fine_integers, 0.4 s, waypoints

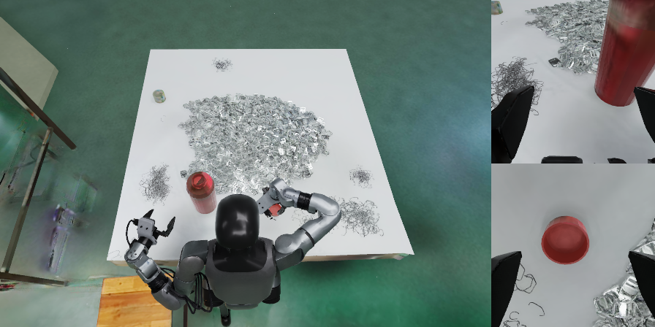R 233 -124 84, -1 2 -100, 81 58 0, 81. L 153 288 161, 91 -31 -27, -32 -95 1, 82. Camera -153 3 1126, 48 -1 -88, 1 -100 2
23301,-12440,8354,-14304,-27778,-181,8092,15312,28766,16072,23232,-3745,17569,8180

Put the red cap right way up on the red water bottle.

23685,-13753,4166,-15118,-28496,536,8166,15312,28767,16072,23231,-3758,17567,8180
